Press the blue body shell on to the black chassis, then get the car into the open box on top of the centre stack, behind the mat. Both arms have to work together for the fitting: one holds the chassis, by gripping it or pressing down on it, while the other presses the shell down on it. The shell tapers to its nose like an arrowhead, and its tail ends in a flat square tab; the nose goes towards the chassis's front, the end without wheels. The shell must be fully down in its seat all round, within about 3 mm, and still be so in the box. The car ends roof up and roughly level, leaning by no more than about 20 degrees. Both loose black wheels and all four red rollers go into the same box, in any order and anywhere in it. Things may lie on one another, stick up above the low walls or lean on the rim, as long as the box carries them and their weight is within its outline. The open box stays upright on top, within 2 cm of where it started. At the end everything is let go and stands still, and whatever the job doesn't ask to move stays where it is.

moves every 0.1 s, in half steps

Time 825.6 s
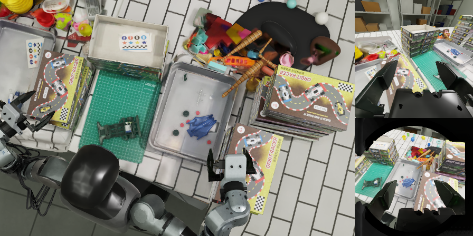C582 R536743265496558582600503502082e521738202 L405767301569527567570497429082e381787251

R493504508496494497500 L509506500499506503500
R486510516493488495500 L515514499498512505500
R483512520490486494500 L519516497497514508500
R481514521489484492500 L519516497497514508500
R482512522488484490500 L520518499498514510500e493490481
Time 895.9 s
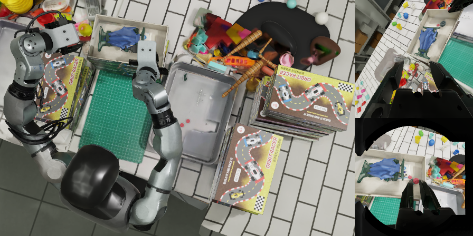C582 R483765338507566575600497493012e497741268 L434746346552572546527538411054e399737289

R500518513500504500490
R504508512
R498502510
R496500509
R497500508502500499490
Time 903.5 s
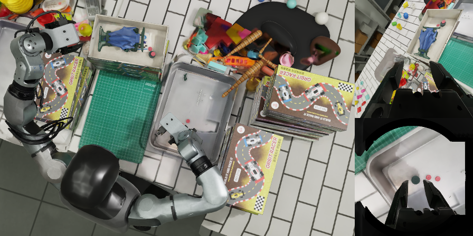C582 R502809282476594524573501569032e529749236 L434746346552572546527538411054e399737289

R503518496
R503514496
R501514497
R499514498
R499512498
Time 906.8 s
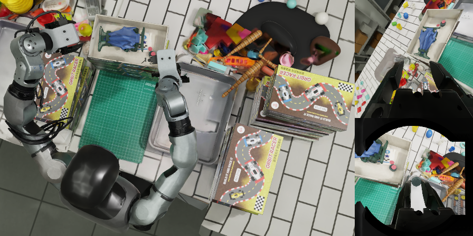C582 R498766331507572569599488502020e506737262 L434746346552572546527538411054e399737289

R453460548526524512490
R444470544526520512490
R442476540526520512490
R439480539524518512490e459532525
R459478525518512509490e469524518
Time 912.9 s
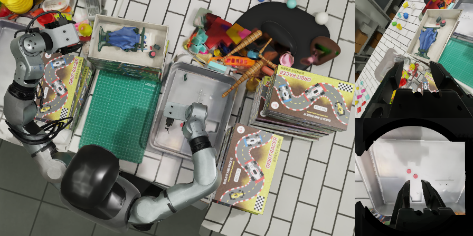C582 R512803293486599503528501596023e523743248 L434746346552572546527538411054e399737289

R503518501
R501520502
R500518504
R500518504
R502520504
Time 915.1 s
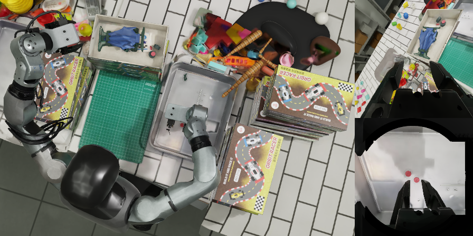C582 R512811292485599503529502596023e523747249 L434746346552572546527538411054e399737289

R505516497
R504516498
R504512498
R501508497
R502508495499500498484
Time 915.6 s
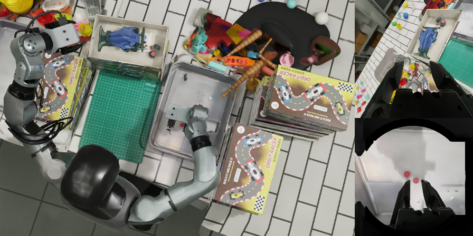C582 R513812293486599504529500596018e523748249 L434746346552572546527538411054e399737289

R502508495499500498484
R500508491496500500493
R502508490496500500495
R502508490496500500495
R500508491496500500495
R500506491
R500506491
R500506491
R501506493
R501506493
R500506491
R500506491
R500506491
R501482493
R501460493
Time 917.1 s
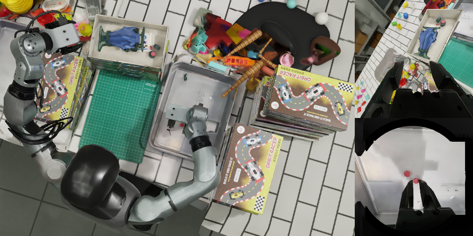C582 R513811292486599503528501596012e523747249 L434746346552572546527538411054e399737289

R496432513506514504490
R490416534518528504490
R483418547522536509490
R482426549525540510490
R486434552527542509490
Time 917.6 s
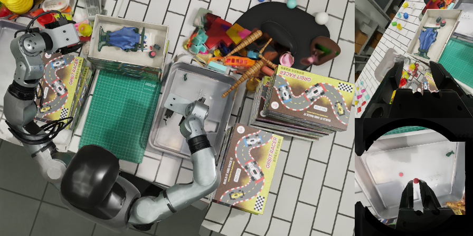C582 R512797299486598518548491587012e522741248 L434746346552572546527538411054e399737289

R485432555527542509490
R482432554527540509490
R485430555527542509490
R486432552526542507490
R484430553526542507490
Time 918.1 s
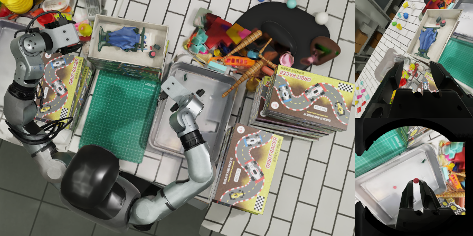C582 R508784311491592538572479566012e518738252 L434746346552572546527538411054e399737289

R488428553527542509490
R489430550527542509490
R488432551527542509490
R485430550528542511490
R480434548527540513490
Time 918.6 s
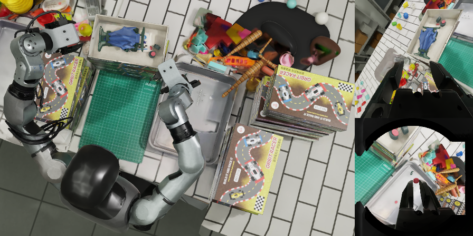C582 R505771322502583556589473537012e511736259 L434746346552572546527538411054e399737289

R476438546527540513490
R468446543527538518490
R463452541526538521490
R451462540526534525490e469502518
R443474538525532528490e474512515
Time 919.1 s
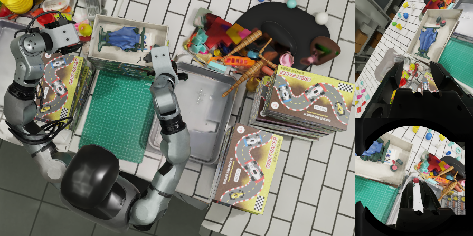C582 R497764332511572568598480506012e501738265 L434746346552572546527538411054e399737289

R431478537529528530490
R424484536527524531490
R443484524521516523490
R465494520514510515490
R478506518507506510490
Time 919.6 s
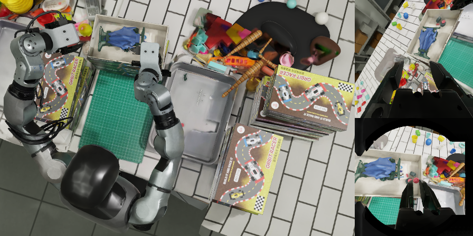C582 R486765338510565575599497489012e498744268 L434746346552572546527538411054e399737289

R479514517504504507490
R488512515504504504490
R493506513
R496504509502500499490
R495504507
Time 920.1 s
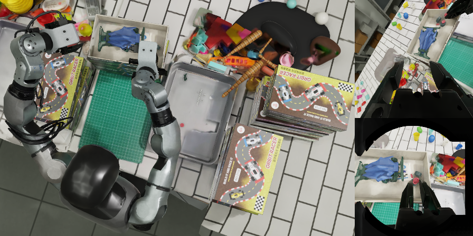C582 R484770340509566574599501487012e496747269 L434746346552572546527538411054e399737289

R498506505501500497490
R496504506
R499506507499500498490
R498500505
R500496504501500497514
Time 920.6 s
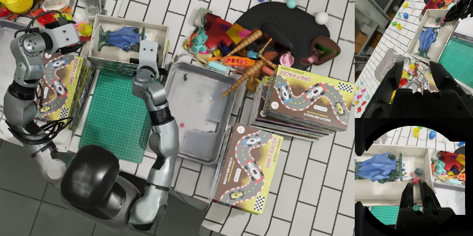C582 R484773340510568573599501486013e495747269 L434746346552572546527538411054e399737289

R497490504504498498508
R497488504505498497505
R496488502
R497488504
R499490503
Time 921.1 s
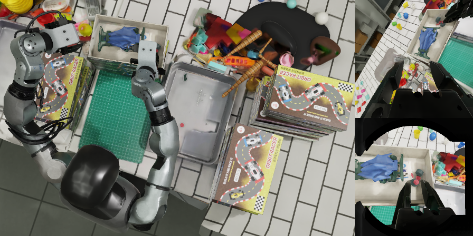C582 R483772341509567574599500487020e495747269 L434746346552572546527538411054e399737289

R501494502
R500494500
hold
hold
hold
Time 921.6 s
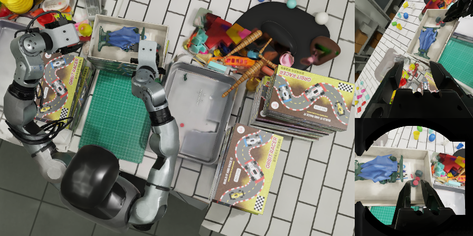C582 R484772341510566574599500487020e495747269 L434746346552572546527538411054e399737289

hold
R498480496503500501500
R498460492506500499500
R512442476506494499500
R527434464504490498500
R544460458495482498500
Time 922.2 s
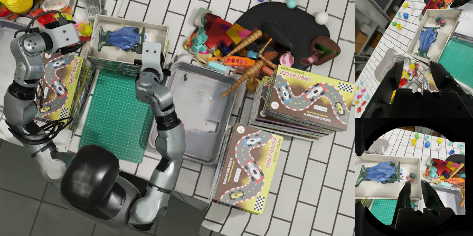C582 R489761337510563577599498489020e500744267 L434746346552572546527538411054e399737289

R549492455487478497500
R561508456484478499500
R534514470487482500500
R536528464484480495500
R535536453481472494500
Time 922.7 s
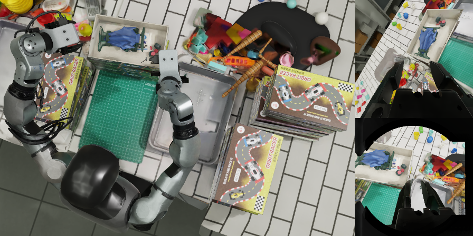C582 R499761329498569572600498504020e509741262 L434746346552572546527538411054e399737289

R535532458485476492500
R527542455482472491500
R515554450480466492500
R518564442479462488500
R507566443479458488500e537496454
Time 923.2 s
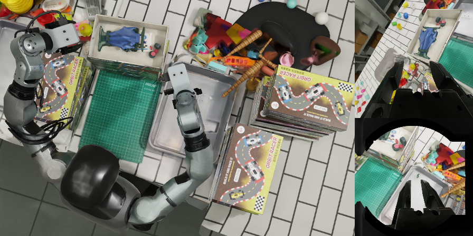C582 R504771317486578560596494529020e518741254 L434746346552572546527538411054e399737289

R505564444481458489500e533494454
R505566444482458491500
R499568445480456492500
R503564445482456491500
R506562445482458491500
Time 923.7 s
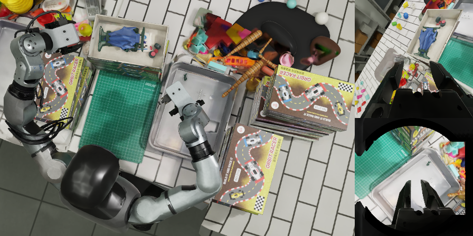C582 R505784304474587542581495559020e524741245 L434746346552572546527538411054e399737289

R506560445484458490500
R506560445484458490500
R509560446484458490500
R508540467490472494500
R506538477493480495500
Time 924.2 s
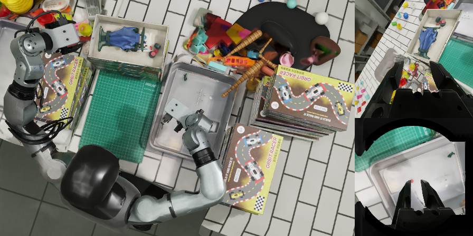C582 R506795293470592525562499579020e526743240 L434746346552572546527538411054e399737289

R506540481494484496500
R508542480494486496500
R508534485496488496500
R507524492498492496500
R507522496
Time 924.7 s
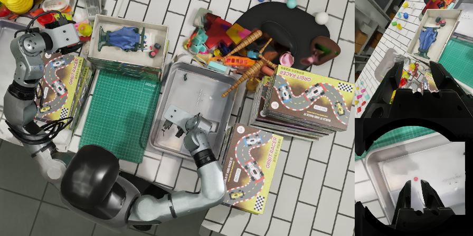C582 R506803289470594517553502585020e527746239 L434746346552572546527538411054e399737289

R506522499
R505522502
R504520504
R504518504
R505518506
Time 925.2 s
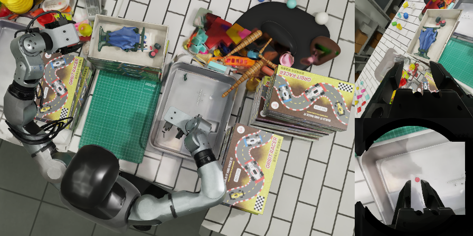C582 R506806288469594517552502585020e527747239 L434746346552572546527538411054e399737289

R505516506
R505510506
R506504504
R506504504
R506504504
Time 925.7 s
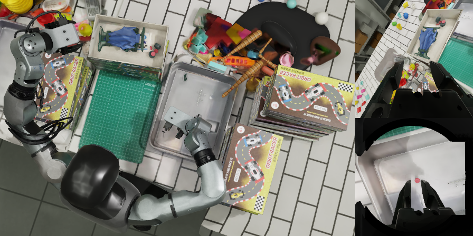C582 R506808289469594517552502585020e527748240 L434746346552572546527538411054e399737289

R506504504
R504502504
hold
hold
hold
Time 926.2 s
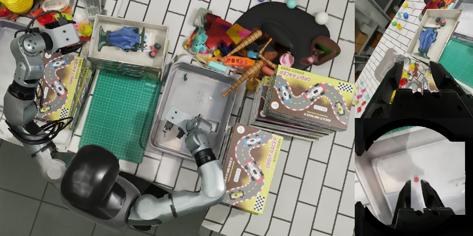C582 R507808289470594517553501585020e527749240 L434746346552572546527538411054e399737289

hold
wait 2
R502508499
R504514498
R504518498
R504516498
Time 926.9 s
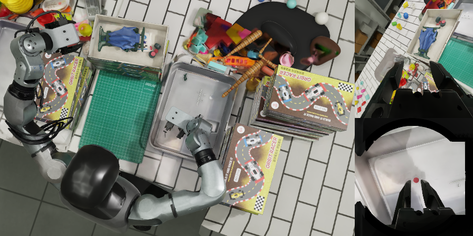C582 R507810289470594518553501585020e527750240 L434746346552572546527538411054e399737289

R504516498
R503518496
R503518496
R503512496
R503508496
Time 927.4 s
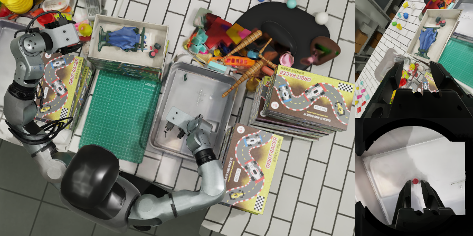C582 R507812289470593519553500585020e527751240 L434746346552572546527538411054e399737289

R502508495497500499487
R501508493496500500487
R500508491496500500494
R500506491496500500495
R500506491496500500495
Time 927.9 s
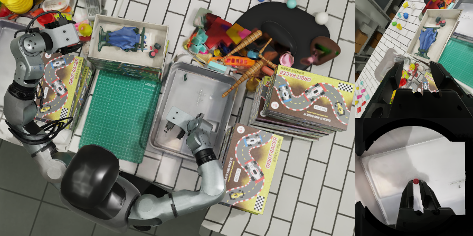C582 R508812290470593519553499585012e527750240 L434746346552572546527538411054e399737289

R500506491
R500506491
R500508491
R500506491
R500506491
R500506491
R500506491
R500506491
R500506491
R501484493
R501460493
R496430515503512501490
R491412536511524504490
R488410551516536505490
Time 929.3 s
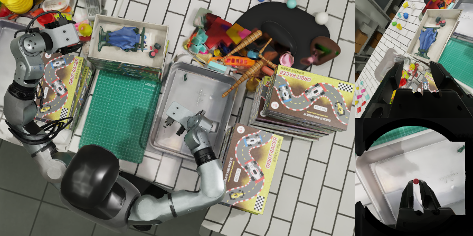C582 R508801293473593523559497580012e527746241 L434746346552572546527538411054e399737289

R488418557519540506490
R488422562519542506490
R489422564521544505490
R491420563521544505490
R490420561519542506490
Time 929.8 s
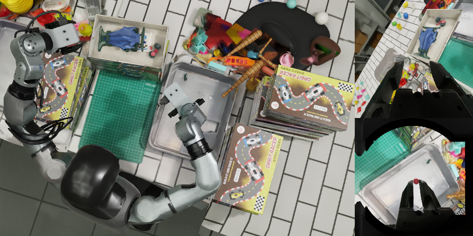C582 R506786307482588544581488558012e522742248 L434746346552572546527538411054e399737289

R495420561519542506490
R497420560521544505490
R494422559521544505490
R487424558519542506490
R481428556521542510490
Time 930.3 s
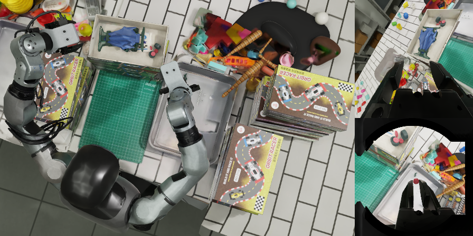C582 R503771321497580560595483528012e513739257 L434746346552572546527538411054e399737289

R476436555521542512490e448472531
R458450550521538516490e454484525
R445458550524534517490
R452478533516520514490
R451478531518520518490
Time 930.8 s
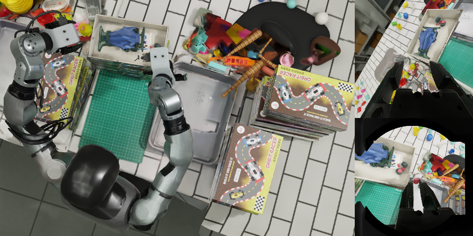C582 R495763331508571570599488501012e503738264 L434746346552572546527538411054e399737289

R444484531518520518490
R436488532518518518490
R455496527513514513490
R471508522507508510490e472524516
R481514516504506507490e475522513
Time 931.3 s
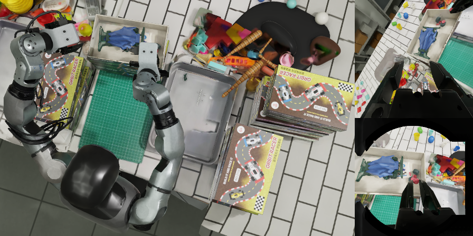C582 R484766337508568573600499490012e498743268 L434746346552572546527538411054e399737289

R489510514
R499498512503504501490
R496500509
R497502508
R495502507502498499490
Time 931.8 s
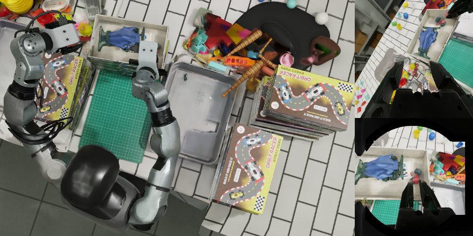C582 R484770339509568572599501487012e495745269 L434746346552572546527538411054e399737289

R496506506
R498506505498498496490
R496498506501498497514
R499496503503500496508
R496490502
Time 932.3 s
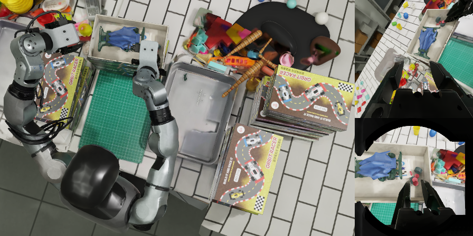C582 R484773339509570571599500487020e494745269 L434746346552572546527538411054e399737289

R493486504
R493484504
R495484503
R496490502
R496492500
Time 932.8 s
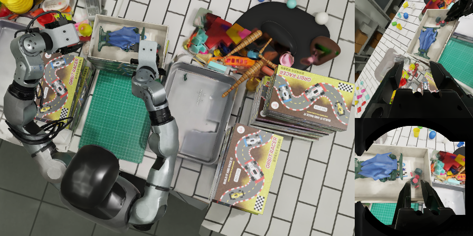C582 R484771340509569572599500487020e494745269 L434746346552572546527538411054e399737289

R498494501
hold
hold
hold
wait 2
R500488496
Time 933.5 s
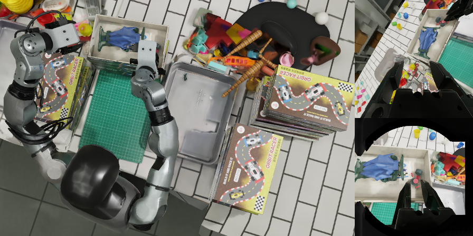C582 R483770340509568573599500488020e495745269 L434746346552572546527538411054e399737289

R499474494504500500500
R500456487506498499500
R498442483511494499500
R509442473509486500500
R522440469507480501500
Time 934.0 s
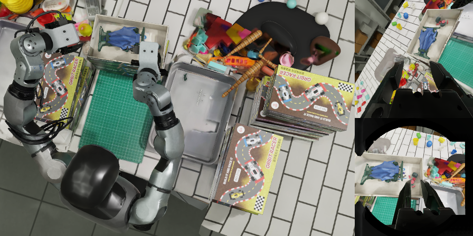C582 R486760337508563577600499490020e499742267 L434746346552572546527538411054e399737289

R528448466503474501500
R533456463498470501500e533470477
R529464468498474501500
R531472473499480498500
R519484484499488498500
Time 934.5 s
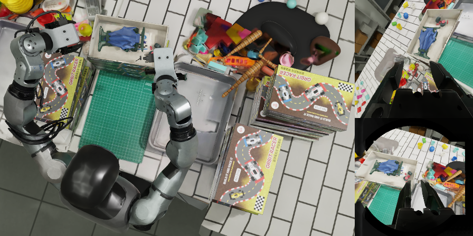C582 R494750330493563578600501507020e506737262 L434746346552572546527538411054e399737289

R508494494498494496500
R499504498
R504504500
R502504499
R503504501
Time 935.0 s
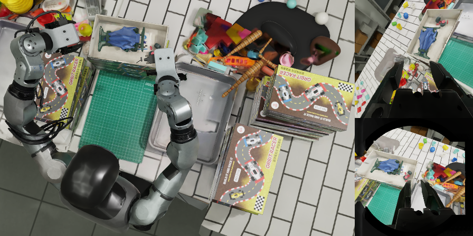C582 R494750330492563577600500510020e507736261 L434746346552572546527538411054e399737289

R502504499
hold
hold
hold
hold
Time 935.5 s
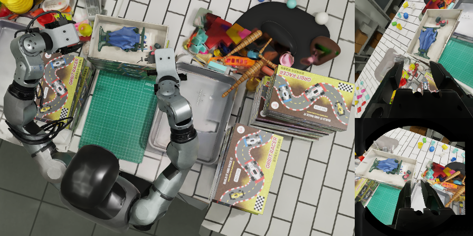C582 R494750329493564577600500509020e507736261 L434746346552572546527538411054e399737289

hold
hold
hold
hold
hold
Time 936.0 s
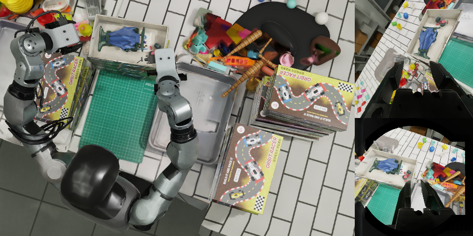C582 R494750330493563577600500509020e507736261 L434746346552572546527538411054e399737289

hold
hold
hold
hold
hold
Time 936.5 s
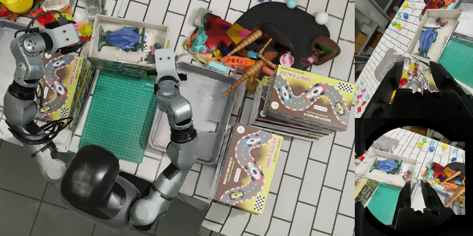C582 R494750329493563577600500509020e507736261 L434746346552572546527538411054e399737289

done
